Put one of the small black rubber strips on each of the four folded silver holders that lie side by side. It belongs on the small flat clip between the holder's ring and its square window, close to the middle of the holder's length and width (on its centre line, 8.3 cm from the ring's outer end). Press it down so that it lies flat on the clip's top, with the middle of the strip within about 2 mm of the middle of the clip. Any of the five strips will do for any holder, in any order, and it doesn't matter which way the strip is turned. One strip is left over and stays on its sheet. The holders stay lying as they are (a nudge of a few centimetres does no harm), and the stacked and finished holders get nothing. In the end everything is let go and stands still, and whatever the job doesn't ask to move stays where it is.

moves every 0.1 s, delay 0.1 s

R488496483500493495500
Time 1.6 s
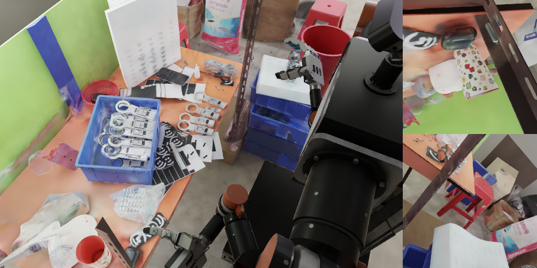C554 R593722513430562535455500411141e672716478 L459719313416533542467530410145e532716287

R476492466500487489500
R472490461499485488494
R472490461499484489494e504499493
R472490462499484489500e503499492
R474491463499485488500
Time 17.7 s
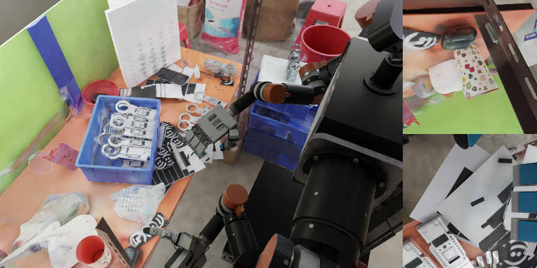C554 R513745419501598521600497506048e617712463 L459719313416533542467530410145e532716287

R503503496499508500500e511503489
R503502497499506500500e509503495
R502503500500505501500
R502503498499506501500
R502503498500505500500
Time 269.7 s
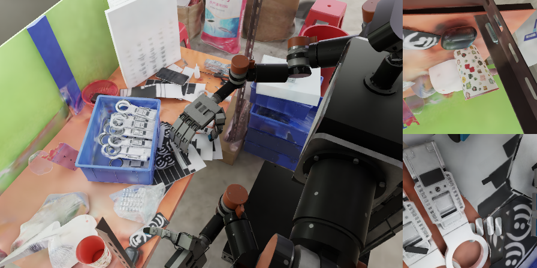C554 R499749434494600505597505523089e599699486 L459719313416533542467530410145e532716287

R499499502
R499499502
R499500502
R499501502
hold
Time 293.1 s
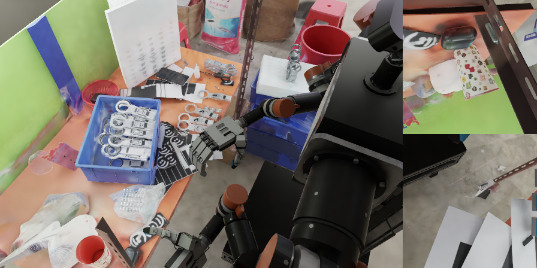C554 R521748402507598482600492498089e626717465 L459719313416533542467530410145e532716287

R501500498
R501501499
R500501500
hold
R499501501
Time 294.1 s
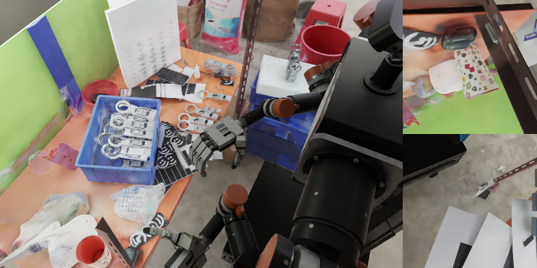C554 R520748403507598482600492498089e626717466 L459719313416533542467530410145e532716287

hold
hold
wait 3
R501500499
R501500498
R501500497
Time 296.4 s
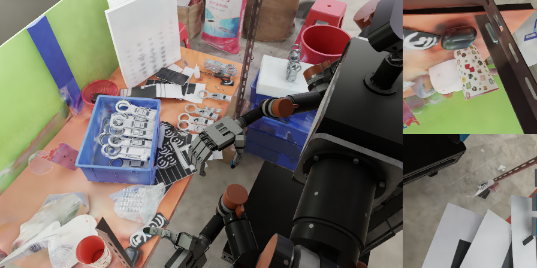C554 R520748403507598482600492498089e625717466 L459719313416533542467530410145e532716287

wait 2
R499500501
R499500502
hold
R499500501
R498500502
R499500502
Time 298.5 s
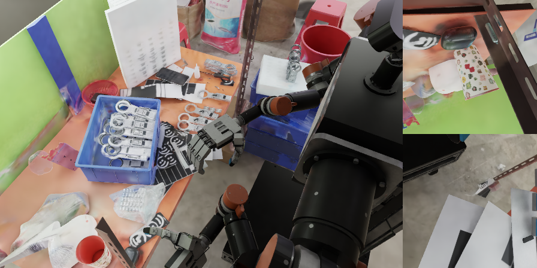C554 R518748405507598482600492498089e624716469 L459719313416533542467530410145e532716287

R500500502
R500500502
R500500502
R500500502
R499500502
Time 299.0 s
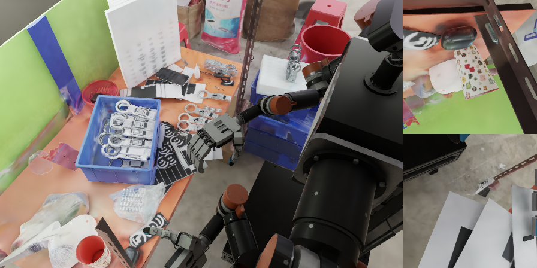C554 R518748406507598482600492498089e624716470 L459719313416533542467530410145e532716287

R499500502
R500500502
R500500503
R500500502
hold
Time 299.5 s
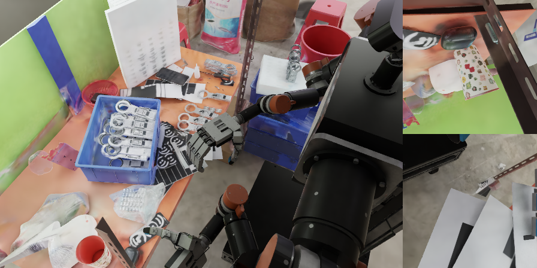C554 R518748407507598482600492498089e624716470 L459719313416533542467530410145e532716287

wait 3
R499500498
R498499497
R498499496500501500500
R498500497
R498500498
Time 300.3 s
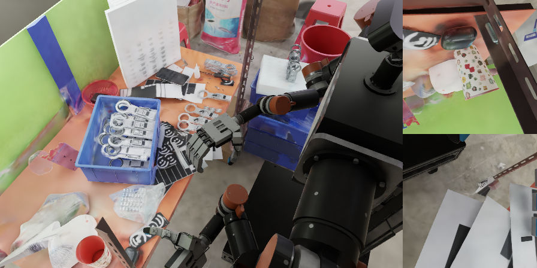C554 R517748406507598482600492498089e623716469 L459719313416533542467530410145e532716287

R497500499501501501500
R497500498
R498500497
hold
R499500500500501500500
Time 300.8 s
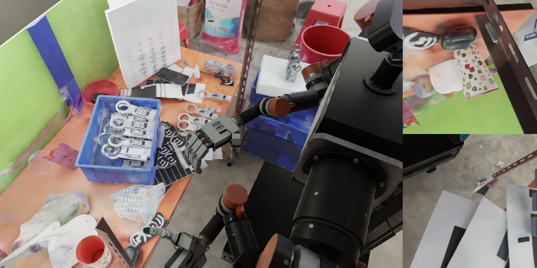C554 R516748405506598483600493497089e623716467 L459719313416533542467530410145e532716287

R498500500500502500500
hold
R499501501
R499501502
hold
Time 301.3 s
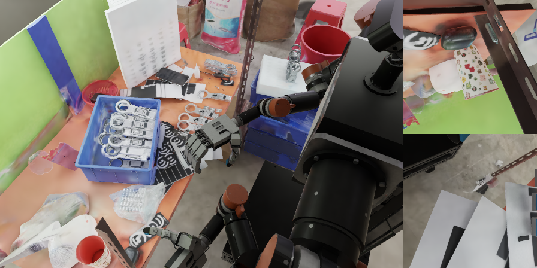C554 R516748406506598483600493495089e623716466 L459719313416533542467530410145e532716287

R501501501
R502501501
R502500501
hold
R501500501
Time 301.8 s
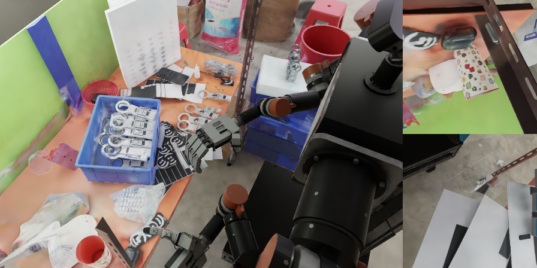C554 R516748406506598483600493495089e624716467 L459719313416533542467530410145e532716287

R502500501
hold
hold
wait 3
R501500501
R502500501
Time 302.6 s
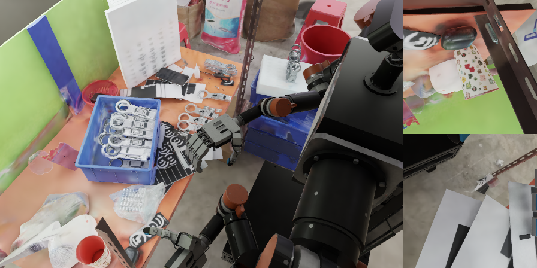C554 R517748406506598483600493495089e625716467 L459719313416533542467530410145e532716287

R501501501
R501501501
R502500501
hold
R501500501
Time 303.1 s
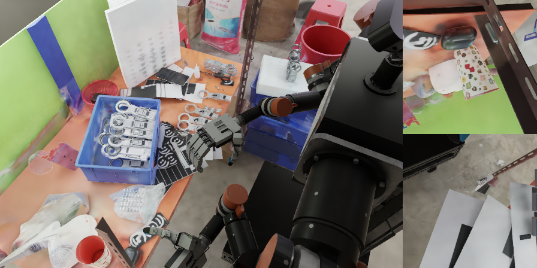C554 R518748407506598483600493495090e625717467 L459719313416533542467530410145e532716287

R502500501
hold
R501500501
R502500502
hold
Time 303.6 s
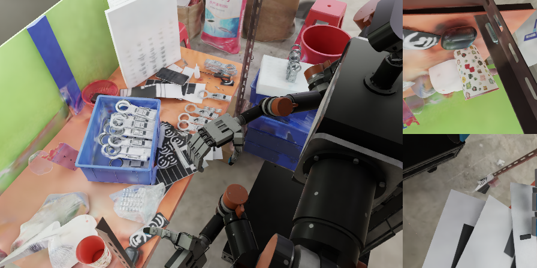C554 R518748407506598483600493495090e626717467 L459719313416533542467530410145e532716287

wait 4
R500500500
R499500499
R498501499
R498500499
R498500499
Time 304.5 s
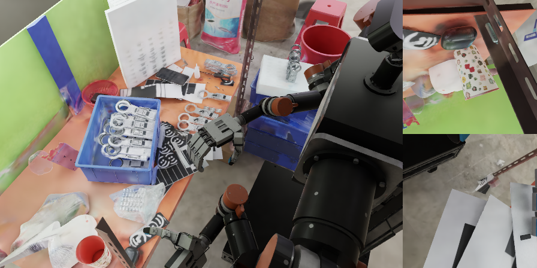C554 R518749407506598483600493495090e626717467 L459719313416533542467530410145e532716287

R497500499
R497500499
R498500499
R498500499
R498500498
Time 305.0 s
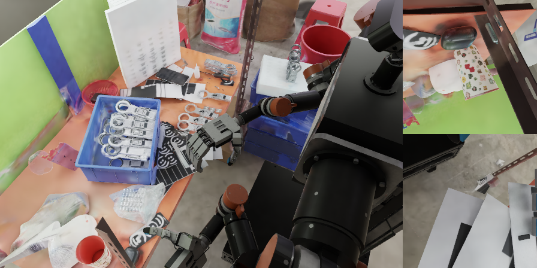C554 R517749407506598483600493495090e625716467 L459719313416533542467530410145e532716287

R498500499
R498500499
R498500499
R498500499
hold
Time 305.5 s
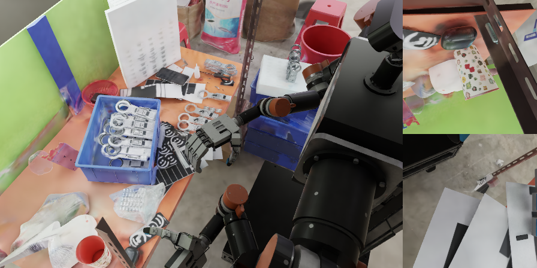C554 R516749406506598483600493495090e624716467 L459719313416533542467530410145e532716287

R498500499
R498500499
hold
hold
hold
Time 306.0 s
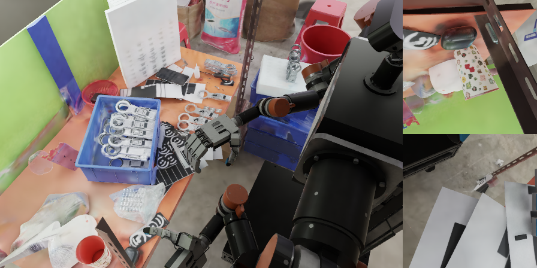C554 R516749406506598483600493495090e623716467 L459719313416533542467530410145e532716287

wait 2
R501500500
hold
R502500501
R502500501
R503500501
R503500502
hold
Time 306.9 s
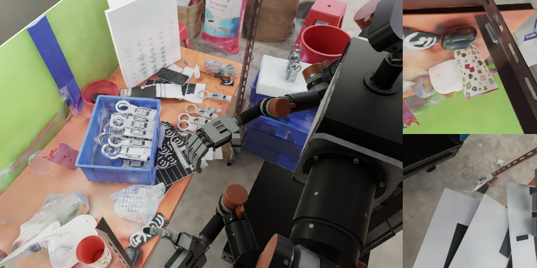C554 R516749406506598483600493495090e624716467 L459719313416533542467530410145e532716287

hold
R502500501
hold
hold
R501500501
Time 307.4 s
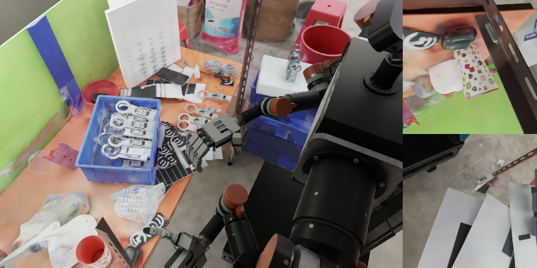C554 R517749407506598483600493495090e625716467 L459719313416533542467530410145e532716287

hold
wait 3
R501500500
R502500501
R502500501
R502500501
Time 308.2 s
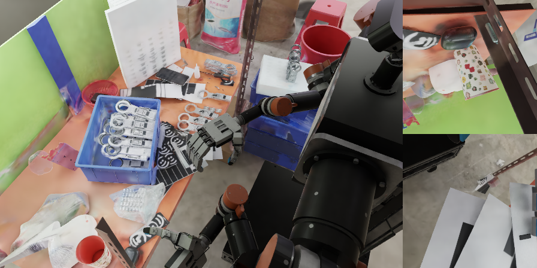C554 R518749407506598483600493495090e625717468 L459719313416533542467530410145e532716287

R502500501
R502500501
R502500501
R502500502
hold
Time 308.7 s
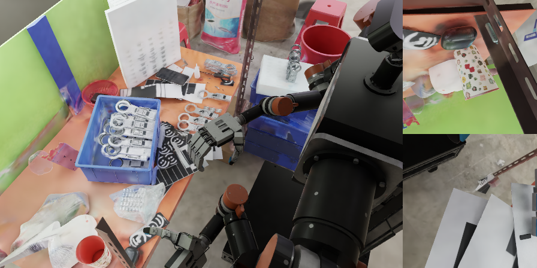C554 R519749408506598483600493495090e626717468 L459719313416533542467530410145e532716287

hold
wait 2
R499500499
R498500498
R498500499
R499501500
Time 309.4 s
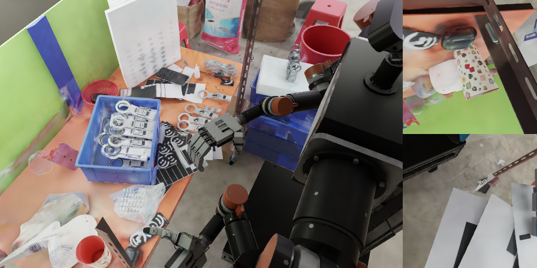C554 R518749408506598483600493495090e626717468 L459719313416533542467530410145e532716287

hold
R499501499
R498501499
hold
R499500499
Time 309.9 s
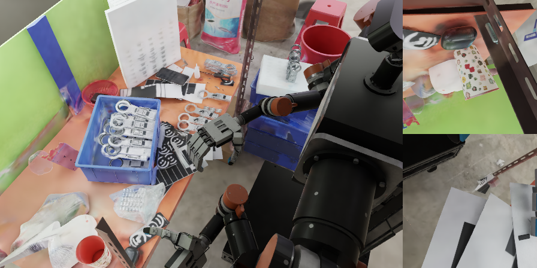C554 R518749408506598483600493495089e625717468 L459719313416533542467530410145e532716287

R498500499
R498500499
R498500499
R498500499
hold
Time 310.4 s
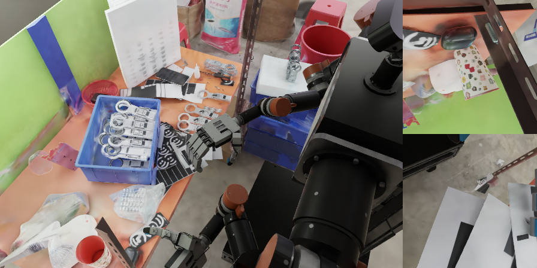C554 R517749407506598483600493495089e624716468 L459719313416533542467530410145e532716287

R498500500
R498500499
hold
hold
hold
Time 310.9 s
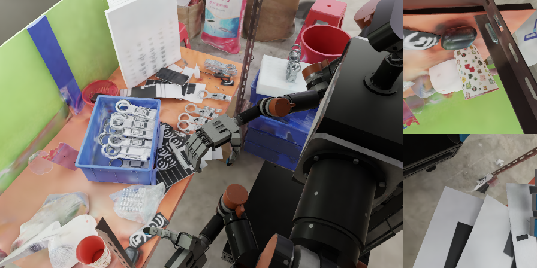C554 R516749407506598483600493495089e624716468 L459719313416533542467530410145e532716287

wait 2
R501500501
R502500501
hold
R501499501
R501499501
R502500501
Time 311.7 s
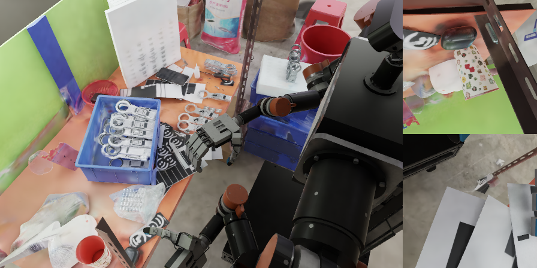C554 R517749407506598483600493495089e624716468 L459719313416533542467530410145e532716287

R502500501
hold
R501500501
R502500502
R503500502
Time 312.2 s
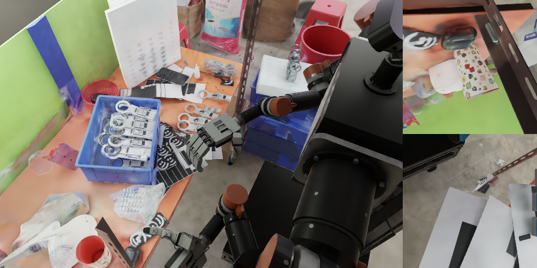C554 R518749408506598483600493495090e625717468 L459719313416533542467530410145e532716287

R502500502
hold
R501500501
R502500501
R502500501
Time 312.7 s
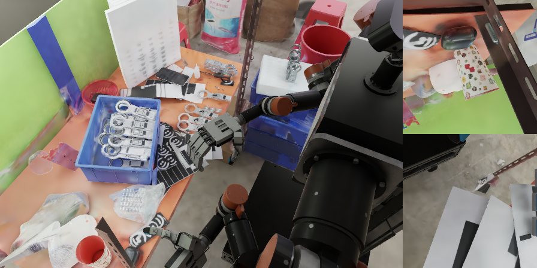C554 R518749408506598483600493495090e626717468 L459719313416533542467530410145e532716287

hold
hold
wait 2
R499500499
R498500499
hold
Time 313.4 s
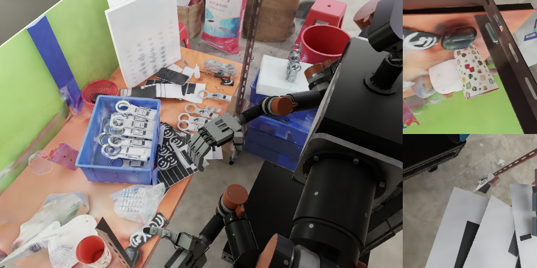C554 R518749408506598483600493495090e626717468 L459719313416533542467530410145e532716287

R498500499
R498500499
hold
R498500499
R498500499
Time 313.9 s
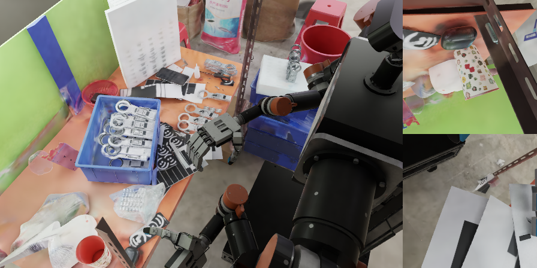C554 R517749408506598483600493495089e625717468 L459719313416533542467530410145e532716287

R498500499
R498500499
R498500499
R499499499
hold
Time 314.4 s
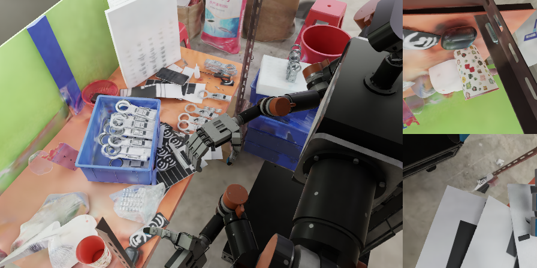C554 R516749407506598483600493495089e624716468 L459719313416533542467530410145e532716287

hold
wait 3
R501500501
R502500501
hold
R501500501
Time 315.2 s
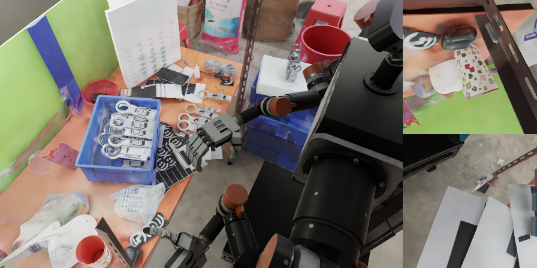C554 R517749407506598483600493495089e624716468 L459719313416533542467530410145e532716287

R502500502
hold
hold
R502500501
hold
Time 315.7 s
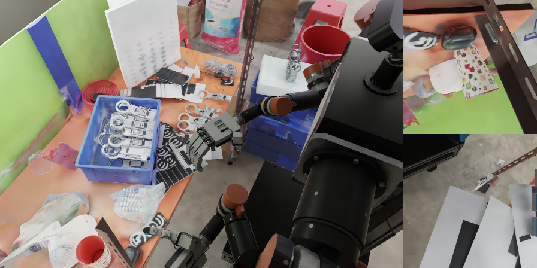C554 R518749408506598483600493495089e625717468 L459719313416533542467530410145e532716287

hold
R501500501
hold
hold
hold
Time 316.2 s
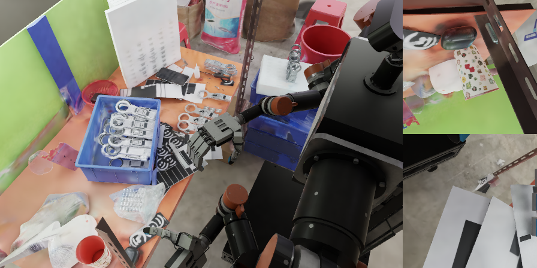C554 R518749408506598483600493495089e626717468 L459719313416533542467530410145e532716287

hold
R501499501
R502500502
hold
R501500501
R502499501
hold
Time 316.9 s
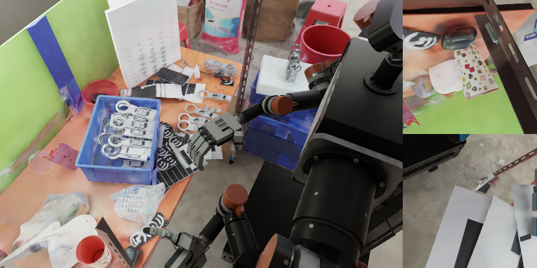C554 R519749409506598483600493495090e626717469 L459719313416533542467530410145e532716287

R501500501
R501500501
hold
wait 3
R501500501
R502501502
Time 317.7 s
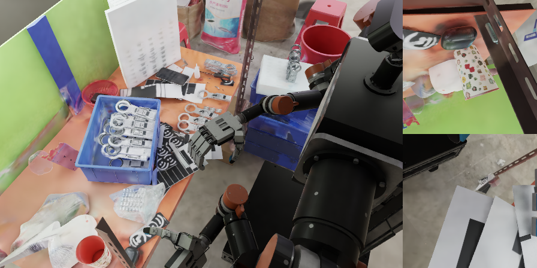C554 R519748409506598483600493495090e627717469 L459719313416533542467530410145e532716287

R502501501
R502500501
R502500501
R502500502
hold
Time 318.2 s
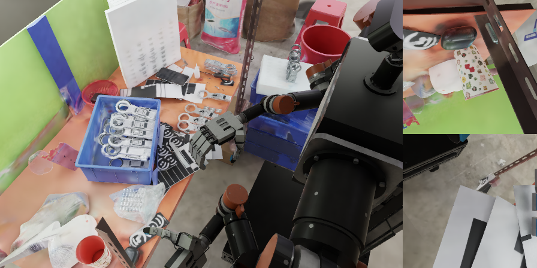C554 R520749410506598483600493495090e628718469 L459719313416533542467530410145e532716287

hold
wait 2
R499498499
R498497497
R500497496
R501497495
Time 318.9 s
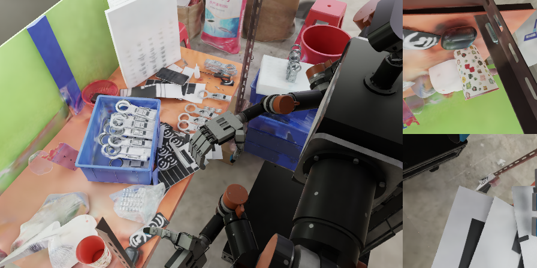C554 R520748409506598483600493495090e627718469 L459719313416533542467530410145e532716287

R501497492500497500500
R501498491500496500500
R500499492501497501500
R500500495
R500500496500498500500
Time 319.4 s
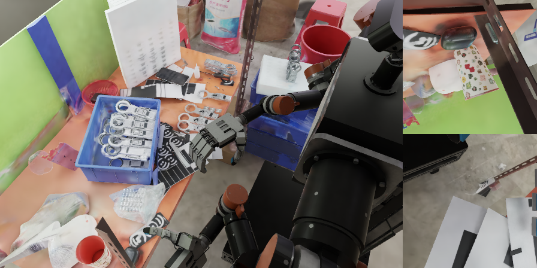C554 R520747406506598484600493499090e626717469 L459719313416533542467530410145e532716287

R500500494
R500501494500498500500
R500501494
R500500496
R500500495500498500500
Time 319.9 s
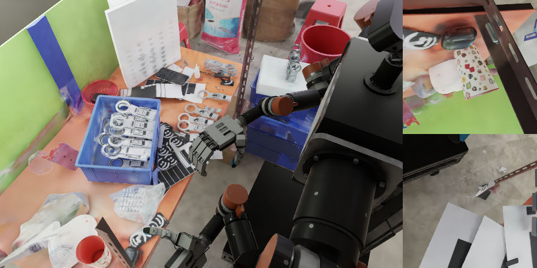C554 R520747403507598484600493502090e624716469 L459719313416533542467530410145e532716287

R500500497e496499505
R500501498
R500501497
R500501497
R500501497500499500500
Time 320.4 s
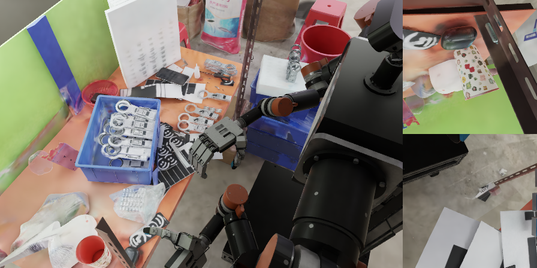C554 R520748401507598484600493504090e623716470 L459719313416533542467530410145e532716287

R500501497
R500501498
hold
R500501500e497499505
R500502500e497499506
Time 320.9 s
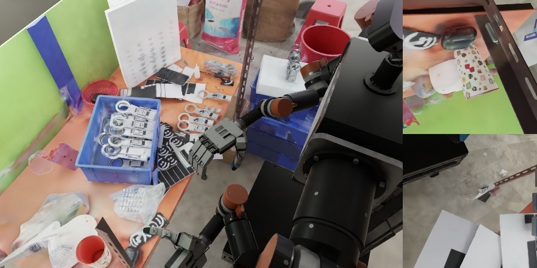C554 R521748400508598483600493504090e622716470 L459719313416533542467530410145e532716287

R500502501
R500501499
R500502499
R499501499
R498500499
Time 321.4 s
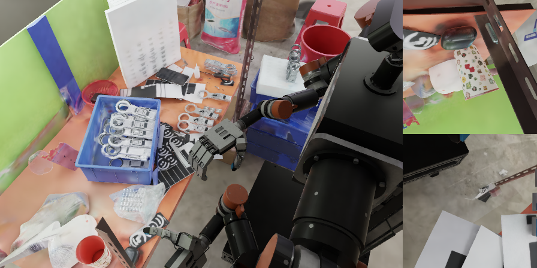C554 R520749400507598484600493504090e621716471 L459719313416533542467530410145e532716287

R498500499
R499500498
R499500498
R498500499
hold
